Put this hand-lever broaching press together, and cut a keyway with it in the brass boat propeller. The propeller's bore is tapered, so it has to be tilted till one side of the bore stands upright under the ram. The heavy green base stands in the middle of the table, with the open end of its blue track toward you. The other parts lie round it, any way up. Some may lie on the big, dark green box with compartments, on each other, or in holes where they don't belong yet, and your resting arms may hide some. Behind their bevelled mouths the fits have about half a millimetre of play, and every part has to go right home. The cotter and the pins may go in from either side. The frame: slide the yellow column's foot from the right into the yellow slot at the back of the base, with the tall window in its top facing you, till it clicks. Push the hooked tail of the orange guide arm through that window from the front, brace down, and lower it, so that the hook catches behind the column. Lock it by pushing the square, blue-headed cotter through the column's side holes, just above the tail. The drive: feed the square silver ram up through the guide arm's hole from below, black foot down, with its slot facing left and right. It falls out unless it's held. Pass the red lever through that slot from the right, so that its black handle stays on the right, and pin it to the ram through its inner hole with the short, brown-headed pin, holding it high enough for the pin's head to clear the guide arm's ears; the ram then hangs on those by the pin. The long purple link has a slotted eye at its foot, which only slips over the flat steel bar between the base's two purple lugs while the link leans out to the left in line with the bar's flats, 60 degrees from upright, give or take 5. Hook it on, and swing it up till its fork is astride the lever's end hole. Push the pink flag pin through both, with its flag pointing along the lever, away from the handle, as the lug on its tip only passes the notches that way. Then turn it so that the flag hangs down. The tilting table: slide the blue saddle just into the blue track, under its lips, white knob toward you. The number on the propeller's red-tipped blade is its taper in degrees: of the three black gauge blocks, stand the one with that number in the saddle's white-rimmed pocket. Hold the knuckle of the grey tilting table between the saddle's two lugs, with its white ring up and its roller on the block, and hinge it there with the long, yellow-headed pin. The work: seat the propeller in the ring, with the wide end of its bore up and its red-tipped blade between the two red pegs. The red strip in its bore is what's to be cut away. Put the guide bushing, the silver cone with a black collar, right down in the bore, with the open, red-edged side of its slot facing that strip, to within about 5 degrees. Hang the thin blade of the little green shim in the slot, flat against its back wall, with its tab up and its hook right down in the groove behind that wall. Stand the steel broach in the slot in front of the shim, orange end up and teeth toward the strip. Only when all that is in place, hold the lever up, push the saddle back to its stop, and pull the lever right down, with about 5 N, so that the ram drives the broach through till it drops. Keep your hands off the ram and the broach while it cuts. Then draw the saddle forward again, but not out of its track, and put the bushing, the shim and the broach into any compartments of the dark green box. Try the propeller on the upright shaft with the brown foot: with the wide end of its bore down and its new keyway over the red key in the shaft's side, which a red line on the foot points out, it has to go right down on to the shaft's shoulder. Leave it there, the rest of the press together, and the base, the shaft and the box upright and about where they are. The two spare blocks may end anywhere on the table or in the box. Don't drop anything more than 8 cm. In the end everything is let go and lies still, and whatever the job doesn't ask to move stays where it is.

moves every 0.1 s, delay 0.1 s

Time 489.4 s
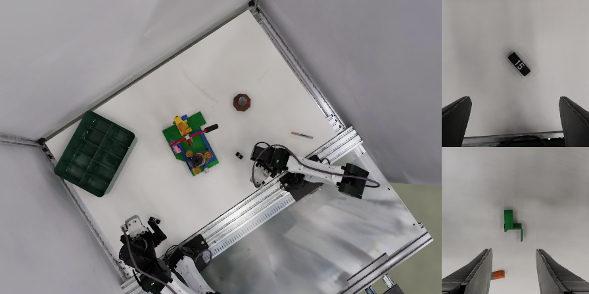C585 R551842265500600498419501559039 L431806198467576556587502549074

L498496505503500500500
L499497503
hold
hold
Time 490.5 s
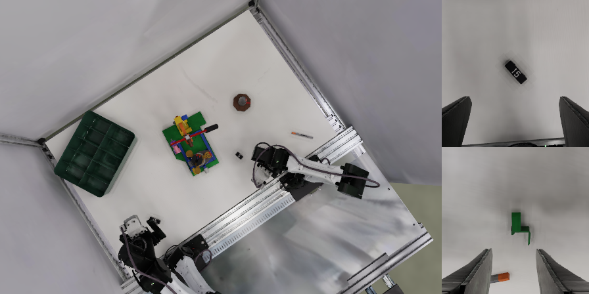C585 R554845265502600498420503559039 L430805200467574559587500549074

R491515501501499504500
R492515501501499503500
R493512501
R492509501
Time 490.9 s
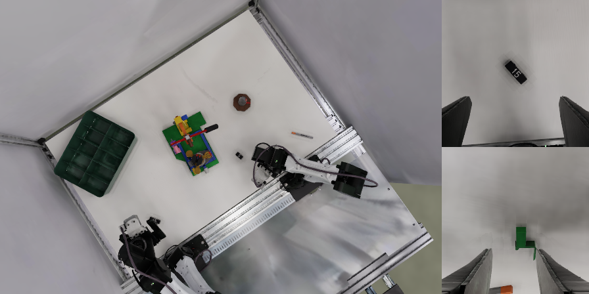C585 R554850265503600498420503560039 L430805200467574559587500549074

R492508501500499503500
R494509501
R495510500500499501500
R495510500
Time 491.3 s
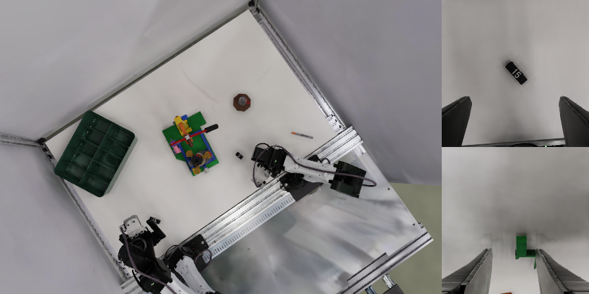C585 R555853265503600498420503560039 L430805200467574559587500549074

R494507501
R493504501
R492501501
R493501501
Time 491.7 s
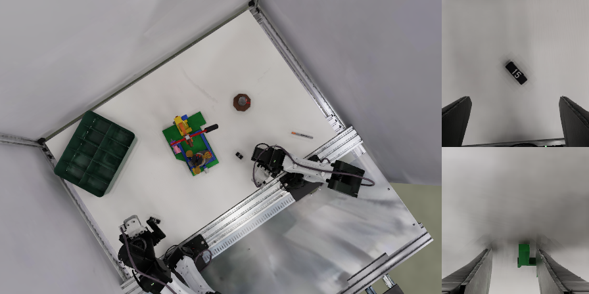C585 R555855265503600498420504560039 L430805200467574559587500549074

R494501501
R494501500
R495501500
R496500500
